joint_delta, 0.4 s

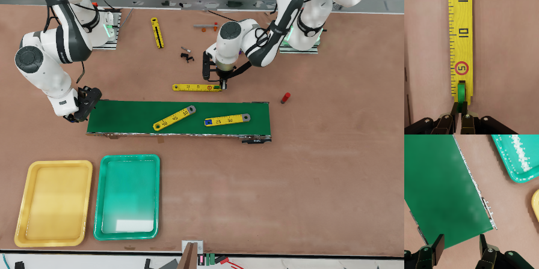R joints -50 1 62 -135 -3 136 -50, 490 -420 163, 0 1 -100, 90 -43 -1, 53. L joints -46 17 -7 -137 7 155 31, 287 117 38, 1 0 -100, -100 1 -1, 10. Camera 865 19 1036, -32 1 -95, -1 100 1

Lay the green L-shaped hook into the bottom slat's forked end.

R500500500500500500500501 L500508501501502506498490
